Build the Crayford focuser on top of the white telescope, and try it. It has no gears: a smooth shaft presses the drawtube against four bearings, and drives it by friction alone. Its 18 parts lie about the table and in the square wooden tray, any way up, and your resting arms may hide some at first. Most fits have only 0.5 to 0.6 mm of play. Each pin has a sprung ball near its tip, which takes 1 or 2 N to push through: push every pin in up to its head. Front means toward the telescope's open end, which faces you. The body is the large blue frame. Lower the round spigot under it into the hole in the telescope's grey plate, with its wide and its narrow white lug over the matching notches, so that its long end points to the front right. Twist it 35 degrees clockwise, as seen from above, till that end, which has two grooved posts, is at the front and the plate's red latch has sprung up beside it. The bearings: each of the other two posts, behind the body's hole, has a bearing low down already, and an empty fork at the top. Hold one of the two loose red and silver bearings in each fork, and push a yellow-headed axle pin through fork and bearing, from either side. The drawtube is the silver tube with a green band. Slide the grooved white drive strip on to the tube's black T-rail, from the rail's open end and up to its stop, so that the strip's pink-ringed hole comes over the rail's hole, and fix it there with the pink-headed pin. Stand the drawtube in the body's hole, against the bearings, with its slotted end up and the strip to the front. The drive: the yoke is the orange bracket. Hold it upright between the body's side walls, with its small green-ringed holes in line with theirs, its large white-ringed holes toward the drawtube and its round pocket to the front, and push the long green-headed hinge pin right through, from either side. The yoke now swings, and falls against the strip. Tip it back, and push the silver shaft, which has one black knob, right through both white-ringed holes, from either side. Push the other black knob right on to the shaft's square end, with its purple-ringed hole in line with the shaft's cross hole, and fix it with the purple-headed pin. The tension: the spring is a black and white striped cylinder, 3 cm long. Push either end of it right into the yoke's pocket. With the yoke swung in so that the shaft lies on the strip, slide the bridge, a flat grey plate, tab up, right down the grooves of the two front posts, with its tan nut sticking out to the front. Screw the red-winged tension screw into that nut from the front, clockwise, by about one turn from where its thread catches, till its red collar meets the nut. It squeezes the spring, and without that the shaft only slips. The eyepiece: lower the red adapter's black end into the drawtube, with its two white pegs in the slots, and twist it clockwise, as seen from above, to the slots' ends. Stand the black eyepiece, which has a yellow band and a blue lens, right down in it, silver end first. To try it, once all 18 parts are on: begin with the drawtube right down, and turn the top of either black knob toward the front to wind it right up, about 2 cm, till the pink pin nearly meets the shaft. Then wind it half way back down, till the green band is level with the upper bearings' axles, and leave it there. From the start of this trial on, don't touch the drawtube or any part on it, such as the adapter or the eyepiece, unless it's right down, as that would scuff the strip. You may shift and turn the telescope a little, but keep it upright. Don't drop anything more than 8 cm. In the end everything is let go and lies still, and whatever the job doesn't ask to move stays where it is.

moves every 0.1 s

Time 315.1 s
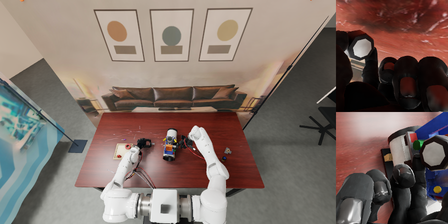C550 R511781384416502446501400495033e572741319 L448815407580560509483507598033e402758293

L504478496486500496500
L505478496484501496500
L507476497484501496500
L507475498484500497500
